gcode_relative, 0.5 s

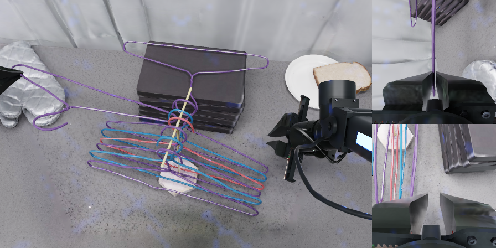R 377 -194 158, 36 42 -83, 93 -28 26, 17. L 515 354 202, 57 -64 -51, -52 21 -83, 4. Camera -3 1 872, 51 -2 -86, -1 -100 1

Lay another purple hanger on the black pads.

T1 G91 G1 X-20.4 Y10.2 Z-25.0 A2.9 B11.4 C-0.7 S16.4
T2 G91 G1 X31.2 Y-44.5 Z-5.4 A-2.6 B-7.8 C4.4 S0.0
